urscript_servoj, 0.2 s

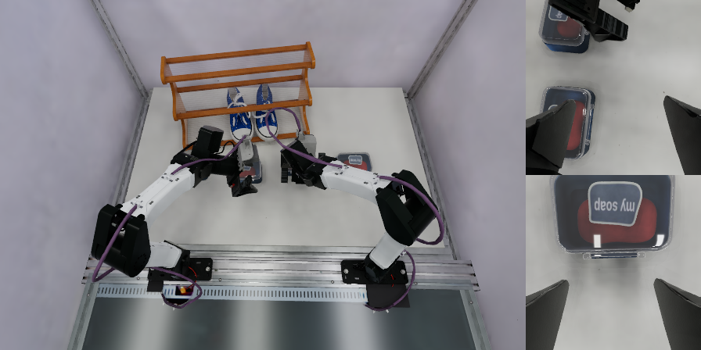R joints 43 98 60 -22 25 36, 315 -83 58, 62 1 -79, 1 -100 -1, 93. L joints -24 77 53 -23 46 38, 261 78 150, 14 -85 -51, -98 -18 2, 94. Camera -163 29 960, 47 2 -88, 2 -100 -1
servoj([0.7437, 1.7053, 1.0506, -0.3838, 0.4373, 0.6238]) # right
rq_move(3) # right
servoj([-0.4118, 1.3485, 0.9172, -0.4064, 0.7954, 0.6596]) # left
rq_move(0) # left

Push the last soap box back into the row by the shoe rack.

servoj([0.7683, 1.6380, 1.1041, -0.5507, 0.4883, 0.6594]) # right
rq_move(1) # right
